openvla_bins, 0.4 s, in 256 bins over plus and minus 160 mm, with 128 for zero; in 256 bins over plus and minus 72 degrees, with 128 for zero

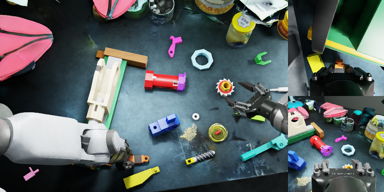R 256 -17 1197, -52 -37 76, 75 -62 21, 62. L -39 194 1262, 26 26 93, -12 -95 30, 23. Camera 1278, 0 -31 -95

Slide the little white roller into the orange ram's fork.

94 179 173 123 124 93 92 128 128 128 128 128 128 0
